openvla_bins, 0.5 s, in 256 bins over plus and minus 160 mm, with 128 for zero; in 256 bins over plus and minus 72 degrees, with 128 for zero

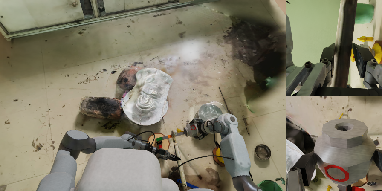R 283 202 1363, -38 24 89, 29 95 -13, 78. L 188 343 1250, 95 28 -13, -1 45 89, 27. Camera 1476, 2 -45 -89

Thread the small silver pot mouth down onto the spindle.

128 128 128 128 128 128 93 122 114 93 128 127 129 0
